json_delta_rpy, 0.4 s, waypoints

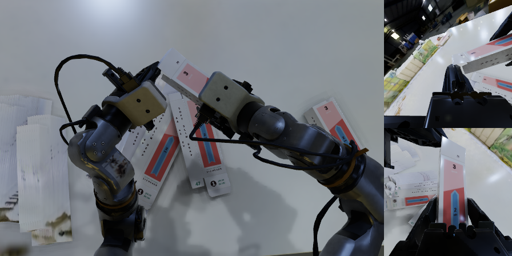R 347 -26 171, 55 51 -66, 78 -59 19, 51. L 382 64 213, 81 -52 -25, -57 -62 -54, 1. Camera 102 13 916, 25 -1 -97, -3 -100 0

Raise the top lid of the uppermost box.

{"right": {"position": {"x": -0.9, "y": 0.6, "z": -4.0}, "rotation": {"roll": -0.8, "pitch": 0.9, "yaw": 0.0}, "grip": 0.48}, "left": {"position": {"x": -1.9, "y": -4.3, "z": 1.0}, "rotation": {"roll": 0.1, "pitch": 0.1, "yaw": -0.7}, "grip": 0.17}}
